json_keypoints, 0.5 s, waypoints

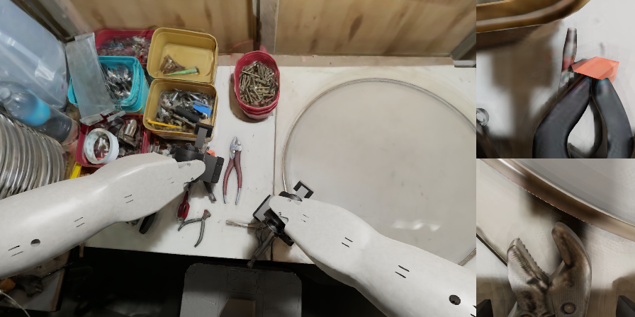R 352 -103 30, 0 0 -100, -59 -81 0, 70. L 487 123 47, 26 12 -96, -17 -97 -16, 89. Base. Camera 297 -54 777, 28 9 -96, 8 -99 -7
{"right": {"points": [351.7, -102.9, 150.0, 378.7, -67.3, 30.0, 325.8, -139.6, 30.0]}, "left": {"points": [456.8, 108.5, 162.2, 478.2, 69.6, 38.2, 496.7, 175.5, 56.0]}, "base": [0.0, 0.0, 0.000]}

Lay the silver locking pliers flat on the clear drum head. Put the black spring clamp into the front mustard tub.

{"right": {"points": [354.9, -104.6, 132.9, 379.9, -70.1, 12.6, 328.5, -140.7, 13.3]}, "left": {"points": [462.7, 108.3, 137.3, 485.3, 70.0, 13.9, 503.4, 173.0, 30.7]}}
